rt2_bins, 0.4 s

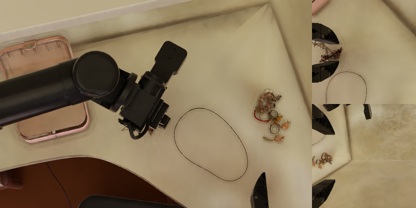R 259 -229 197, 95 12 -28, 12 -99 -1, 105. L 357 50 45, 9 -4 -100, -40 -92 0, 42. Camera 165 13 1076, 21 2 -98, 12 -99 0

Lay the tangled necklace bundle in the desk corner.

0 128 128 128 128 128 128 0 172 88 131 117 121 168 170
